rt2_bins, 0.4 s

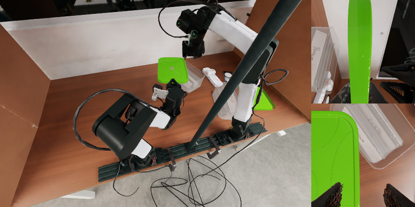R 377 -105 280, 38 -16 -91, -32 -95 3, 44. L 281 19 218, 95 -32 -2, 3 1 100, 14. Camera -168 234 667, 59 -16 -79, -26 -96 0

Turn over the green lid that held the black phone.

0 130 134 109 129 138 131 131 128 128 128 128 128 128 255
